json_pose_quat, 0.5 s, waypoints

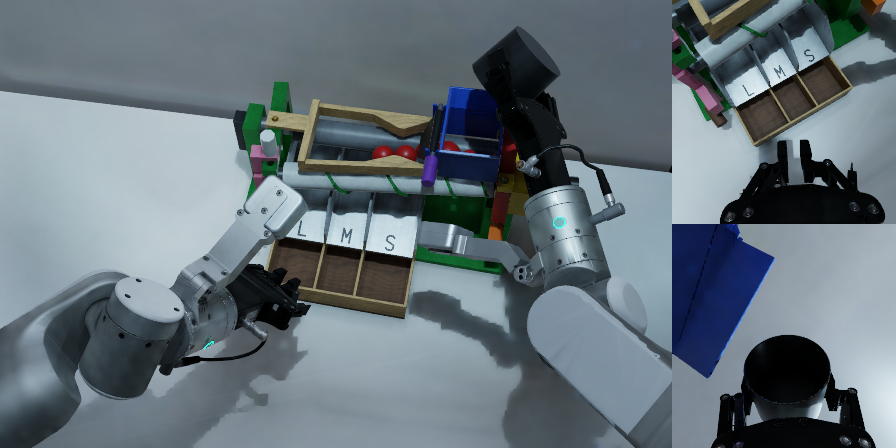R 715 -99 281, 95 31 8, -26 61 75, 60. L 534 108 127, 61 -34 -72, -49 -87 0, 11. Camera 103 -15 1043, 48 8 -87, 15 -99 0
{"right": {"position": [0.715, -0.099, 0.281], "rotation": [0.613, 0.181, 0.655, 0.404], "gripper": 0.060}, "left": {"position": [0.534, 0.108, 0.127], "rotation": [0.094, 0.896, -0.236, 0.365], "gripper": 0.011}}

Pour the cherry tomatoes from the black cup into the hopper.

{"right": {"position": [0.711, -0.152, 0.284], "rotation": [0.557, 0.316, 0.598, 0.482], "gripper": 0.019}}
